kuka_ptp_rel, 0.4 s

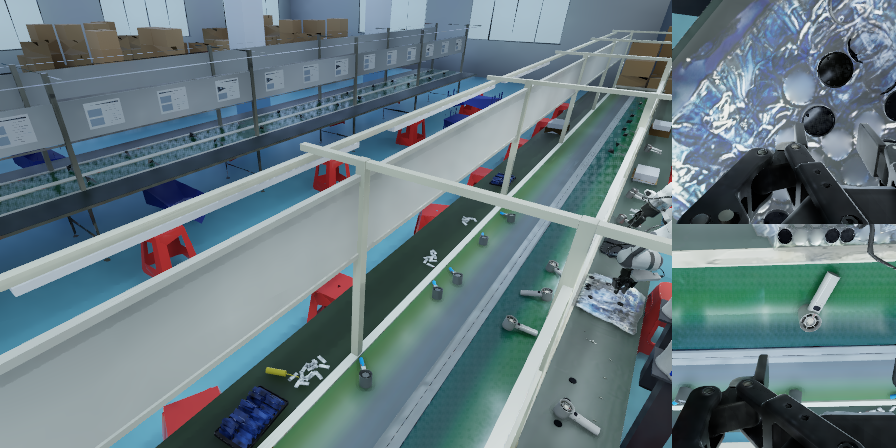R joints -4 -62 -7 -161 -2 125 -8, 345 -273 393, 45 1 -89, 2 100 2, 88. L joints -40 12 -15 -143 10 156 -19, 269 -170 61, 3 1 -100, 72 70 3, 42. Camera 415 2119 1449, 54 -68 -49, -78 -62 0

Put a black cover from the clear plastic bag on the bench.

L: PTP_REL {A1 -0.38, A2 0.68, A3 0.32, A4 0.32, A5 0.35, A6 0.33, A7 -0.38}
L: GRIP(42.0)
